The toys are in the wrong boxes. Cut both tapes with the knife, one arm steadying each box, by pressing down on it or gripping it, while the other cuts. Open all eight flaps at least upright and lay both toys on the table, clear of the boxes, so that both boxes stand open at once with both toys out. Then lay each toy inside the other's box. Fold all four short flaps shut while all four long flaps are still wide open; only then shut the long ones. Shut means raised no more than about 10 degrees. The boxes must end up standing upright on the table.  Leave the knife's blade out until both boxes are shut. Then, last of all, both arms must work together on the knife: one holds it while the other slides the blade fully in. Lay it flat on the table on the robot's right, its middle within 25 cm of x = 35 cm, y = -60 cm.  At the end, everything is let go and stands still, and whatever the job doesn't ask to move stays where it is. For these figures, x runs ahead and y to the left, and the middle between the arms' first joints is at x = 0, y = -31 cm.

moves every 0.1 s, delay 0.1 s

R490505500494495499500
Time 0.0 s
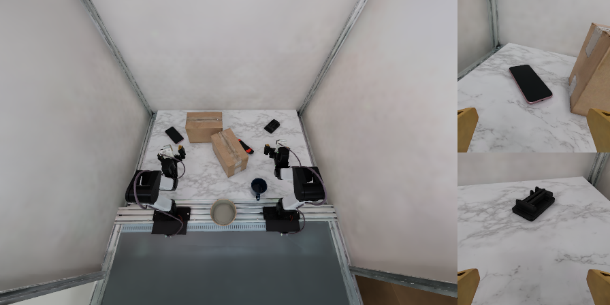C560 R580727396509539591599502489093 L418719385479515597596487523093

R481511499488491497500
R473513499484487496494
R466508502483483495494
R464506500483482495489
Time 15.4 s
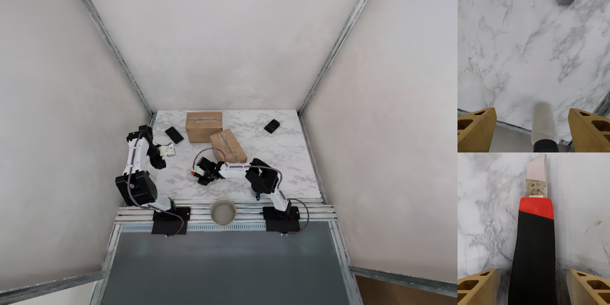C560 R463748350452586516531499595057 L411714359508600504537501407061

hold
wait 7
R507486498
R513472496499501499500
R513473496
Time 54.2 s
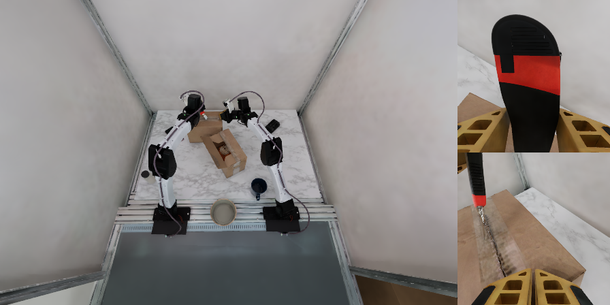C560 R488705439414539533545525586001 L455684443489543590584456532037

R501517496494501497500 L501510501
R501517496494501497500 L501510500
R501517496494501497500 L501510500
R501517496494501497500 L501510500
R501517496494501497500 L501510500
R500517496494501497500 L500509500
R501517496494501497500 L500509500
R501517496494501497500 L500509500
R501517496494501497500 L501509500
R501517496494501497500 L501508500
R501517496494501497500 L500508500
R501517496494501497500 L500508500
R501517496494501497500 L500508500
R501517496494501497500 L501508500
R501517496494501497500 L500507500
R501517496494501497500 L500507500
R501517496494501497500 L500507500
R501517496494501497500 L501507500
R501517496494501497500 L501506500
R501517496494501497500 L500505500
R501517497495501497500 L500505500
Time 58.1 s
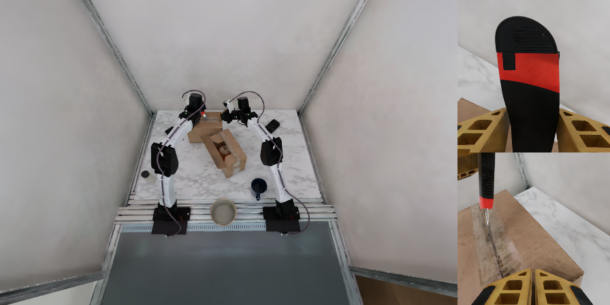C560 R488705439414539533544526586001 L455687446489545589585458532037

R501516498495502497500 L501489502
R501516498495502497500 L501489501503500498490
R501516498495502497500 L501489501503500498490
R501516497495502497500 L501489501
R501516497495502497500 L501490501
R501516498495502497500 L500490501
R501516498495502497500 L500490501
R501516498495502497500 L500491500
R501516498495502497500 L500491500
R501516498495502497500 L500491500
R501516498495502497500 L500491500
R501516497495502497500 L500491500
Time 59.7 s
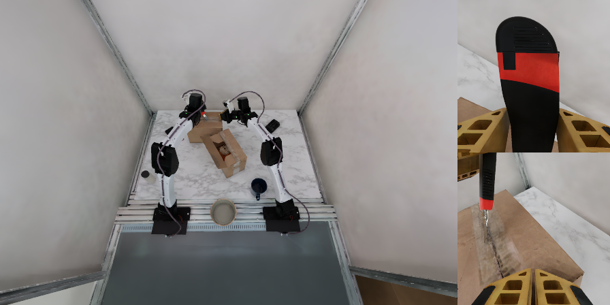C560 R488705439414539533544526586001 L456687446489546588585459532037

R501516497495502497500 L500492501
R501516498495502497500 L500492501
R501516497495502497500 L499490501
R501516497495502497500 L498489502
R501516498495502497500 L496487502
R501516498495502497500 L495486502
R501516498495502497500 L494484503503499499490
R501516498495502497500 L492482504503498500490
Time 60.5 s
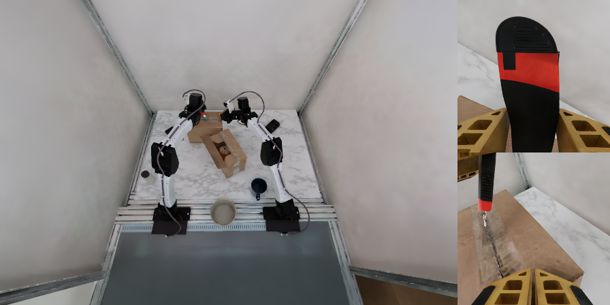C560 R488705439414539533544525586001 L456688446490547588585459532037

R501516498495502497500 L492482504504498500490
R501516497495502497500 L493483505505498499490
R501516497495502497500 L494487505505498499490
R501516497495502497500 L494486505505498499490
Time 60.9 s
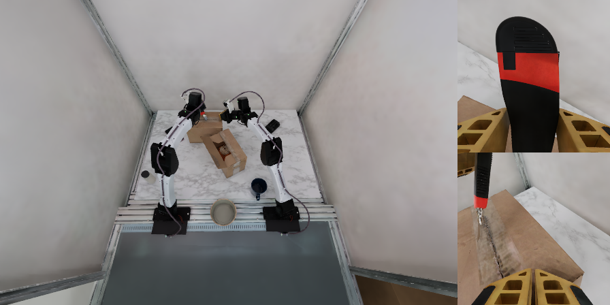C560 R488705439414539533544525586001 L456687445490548587585460533037

R501516498495502497500 L494486505505498499490
R501516498495502497500 L494486506506498499490
R501516498495502497500 L495486505506498499490
R501516497495502497500 L497486505505499499490
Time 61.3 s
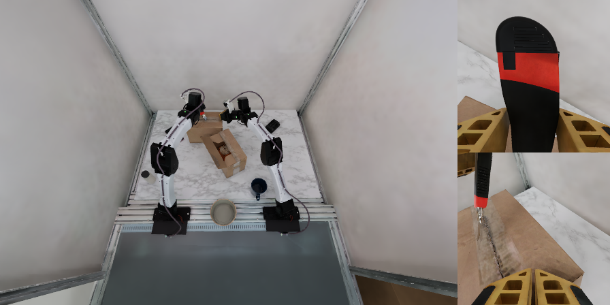C560 R488705439414539533544525586001 L455687445489549587585460533037

R501516497495502497500 L499487504505499499490
R501516497495502497500 L500488503505499499490
R501516498495502497500 L500493502503499500490
R501516498495502497500 L499496501
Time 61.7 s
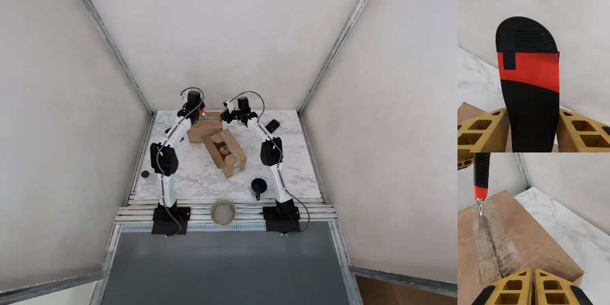C560 R488705439414539533544525586001 L454684447489545588585458532037

R501516498495502497500 L499498500
R501516497495502497500
R501516497495502497500
R501516497495502497500
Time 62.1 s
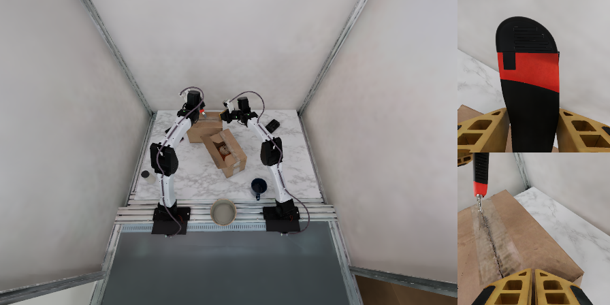C560 R488705439414539533544525586001 L454683447489544589585457532037

R501516497495502497500
R501516497495502497500 L500502499
R501516497495502497500 L500502499
R502516498495502497500 L500502499
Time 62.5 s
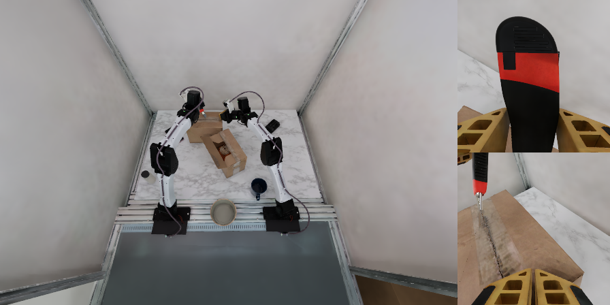C560 R488705439414538533544525586001 L454683447488544589584457532037

R502516498495502497500 L501502499
R501516497495502497500 L501503499
R501516497495502497500 L500501499502500501490
R501517497495502497500 L500500499504498501490
R501516497495502497500 L500500498506497502490
R501516497494502497500 L500500497507497502490
R502516497494502497500 L500500496507497502490
R502516497494502497500 L502495495507498502490
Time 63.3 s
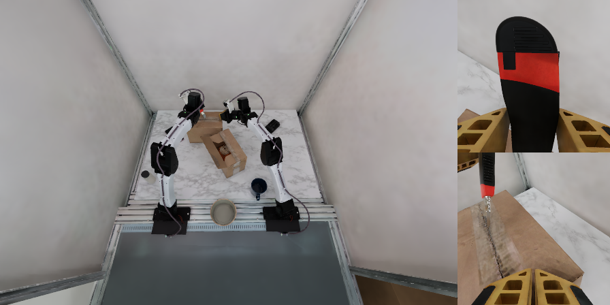C560 R488705439414538533544525586001 L452685448484541590584458534037

R501516497494502497500 L504493494507499501490
R501516497494502497500 L505495493505500501490
R501516497494502497500 L504496492
R501516497494502497500 L504497492
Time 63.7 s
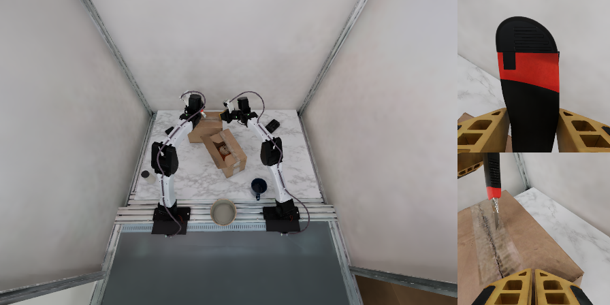C560 R488705439414538533544525586001 L452685448482536591583457534037

R501516497494502497500 L504497491
R501516497494502497500 L504498491
R501516497494502497500 L504498492
R501516497494501497500 L504498494
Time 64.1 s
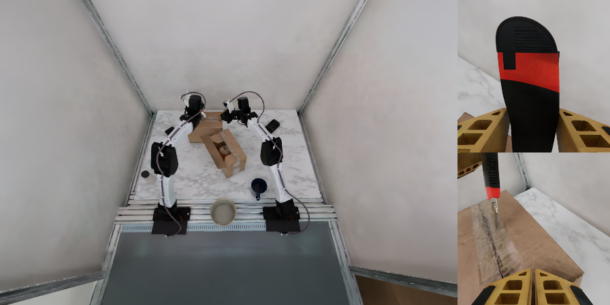C560 R488705439414538533544525586001 L452685448481535592583456533037

R501516497494501497500 L502498496
R501516497494502497500 L501499498
R501516497494502497500
R501516497494502497500
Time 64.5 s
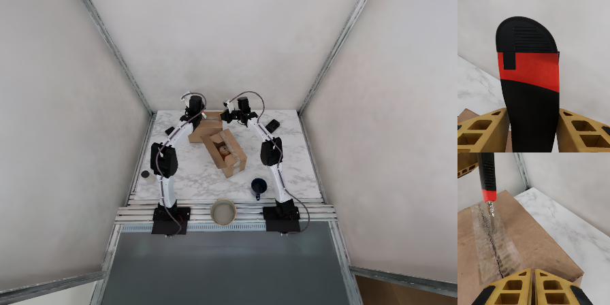C560 R488705439414538533544525586001 L453685447482535592584457533037

R501516497494502497500
R501516497494502497500
R501516497494502497500
R501516497494502497500
R501516497494502497500 L500498498
R501516497494502497500 L500498497
R501516497494502497500 L500498497
R501516497494502497500
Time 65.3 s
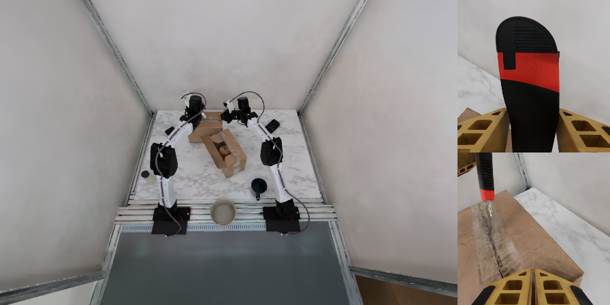C560 R488705439414538533544525586001 L453685446482535592584457533037

R501516497494502497500
R501516497494502497500 L501502500
R501516497494502497500 L501502500
R501516497494502497500
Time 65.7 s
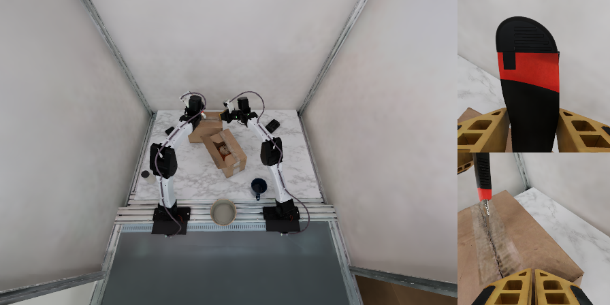C560 R488705439414538533544525586001 L453684446482535592584457533037

R501516497494502497500
R501516497494502497500
R501516497494502497500
R501516497494502497500
R501516497494502497500
R501516497494502497500
R501516497494502497500
R501516497494502497500 L500501501
R501516497494502497500 L500503502
R501516497494502497500 L500504502
R501516497494502497500 L500505503
R501516497494502497500 L500505502
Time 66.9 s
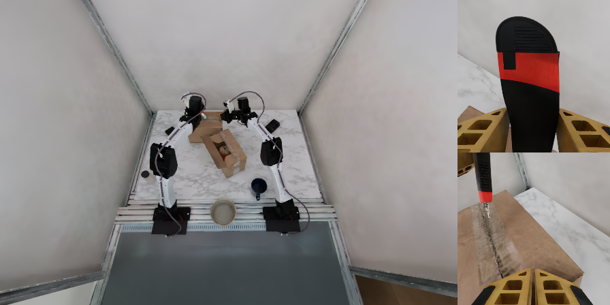C560 R488705439414538533544525586001 L453685445482536592584458533037

R501516497494502497500 L500505502
R501516497494502497500 L500505501
R501516497494502497500 L500504501
R501516497494502497500 L500502501
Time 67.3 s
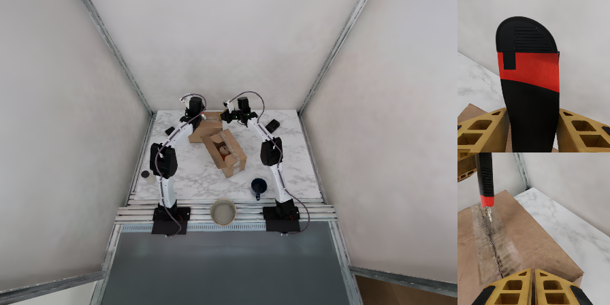C560 R488705439414538533544525586001 L453687445482536592584458533037

R501516497494502497500
R501516497494502497500 L501501502
R501516497494502497500 L501501502
R501516497494502497500 L500501502
R501516497494502497500 L501501502
R501516497494502497500 L501501501
R501516497494502497500 L500501501
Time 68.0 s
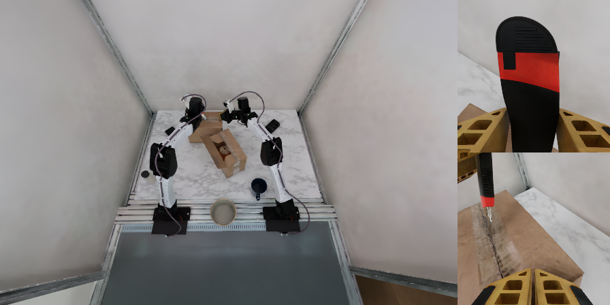C560 R488705439414538533544525586001 L453687445482536592584458533037

R501516497494502497500
R501516497494502497500
R501516497494502497500
R501516497494502497500
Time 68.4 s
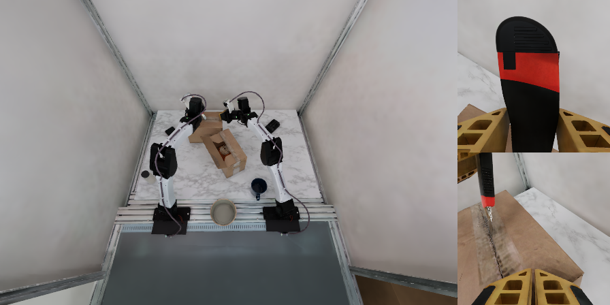C560 R488705439414538533544525586001 L453687445482535592584457533037

R501516497494502497500
R501516497494502497500 L497503500
R501516497494502497500 L494503499
R501516497494502497500 L492504498
R501516497494502497500 L489505498
R502516497494502497500 L488507496
R502516497494502497500 L485508496
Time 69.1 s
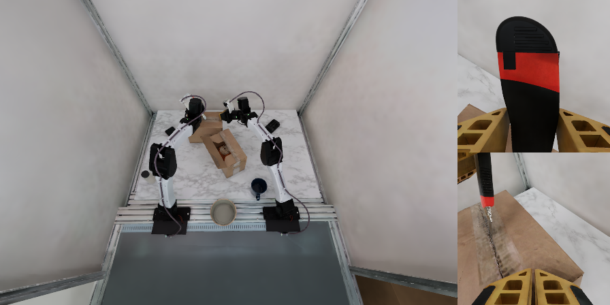C560 R488705439414538533544525586001 L453686445482533593584456532037

R502516497494502497500 L482509495497501501490
R502516497494502497500 L479510494496500502490
R502516497494502497500 L478506494495500502490
R502516497494502497500 L478501495495500503490
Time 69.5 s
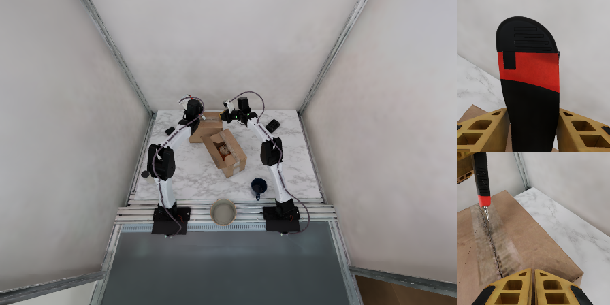C560 R488705439414538533544525586001 L451686444484532593583453530037

R502516497494502497500 L479496495495500503490
R502516497494502497500 L480493493495500504490
R502516497495502497500 L478487489496501503490
R502516497494502497500 L475481487496501503490
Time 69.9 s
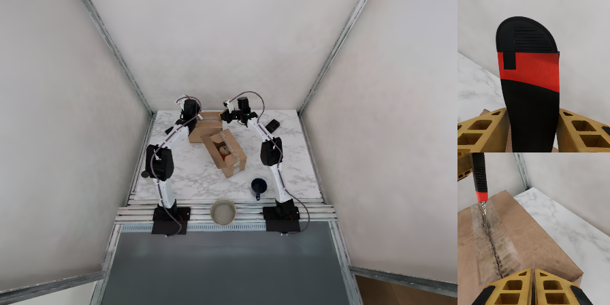C560 R488705439414538533544525586001 L447686443483533593583454532037

R502516497494502497500 L470477484497501503490
R502516498494502497500 L467476482497501503490
R502516498494502497500 L469473479497501503490
R502516497494502497500 L473471477498502503490
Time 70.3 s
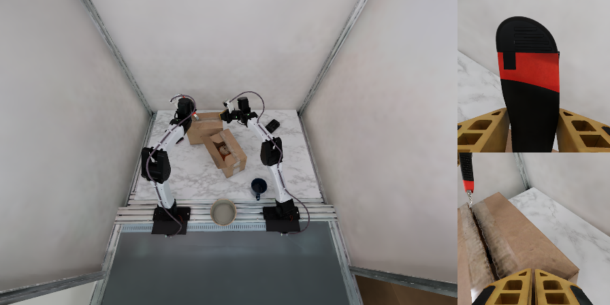C560 R488705439414538533544525586001 L440682440482534592583454533037

R502516497494502497500 L483475473497502503490
R502515498495502497500 L492483470496503503490
R503515498495502497500 L496495467495502503490
R503515498495502497500 L498501465495502503490
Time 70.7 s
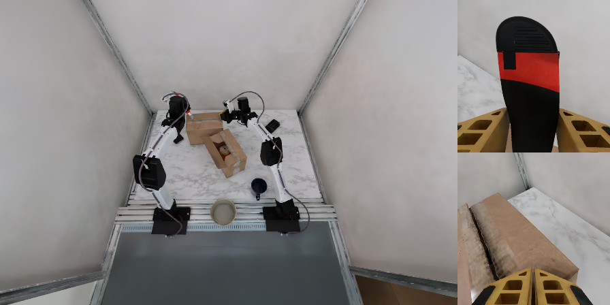C560 R488705439414538533544525586001 L435672433482532593583454532037

R503515498495502497500 L498506465495502503490
R502515498495502497500 L499508466496501502490
R503506497493502497500 L501505477497501502490
R503496496492502496500 L501502487
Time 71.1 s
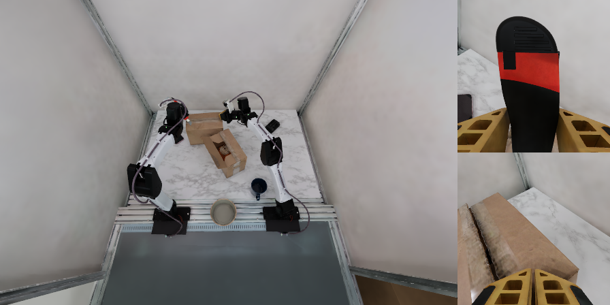C560 R488705439414538533544525586001 L434674423482535592583455533037

R503488497493502496500 L499494497
R502482498495502497500 L498491500
R502477498 L498489501
R502473498500501500500 L498486502
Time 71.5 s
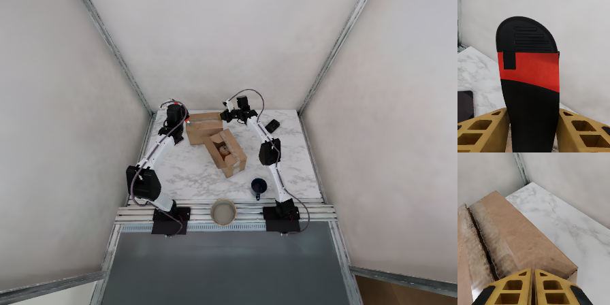C560 R488705439415543531545529584001 L435675421483535592583455532037

R501471498 L498484503
R501471498504500501500 L498484505
R500471498505500502500 L498487505
R500470498505500503500 L498488506
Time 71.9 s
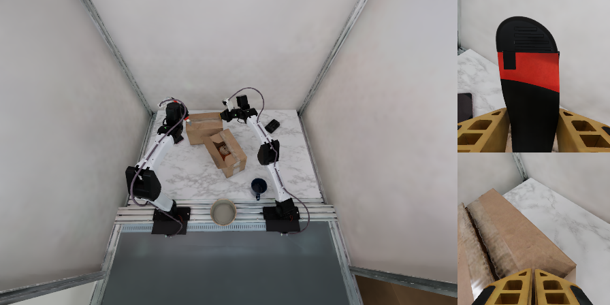C560 R488705439416546530547531583001 L435671422483534593583455532037

R499471499505499503500 L498490507498500502490
R499471499505499503500 L497493508497500502490
R499470499506499503500 L498499508496500502490
R499472498506499503500 L497503507496500503490
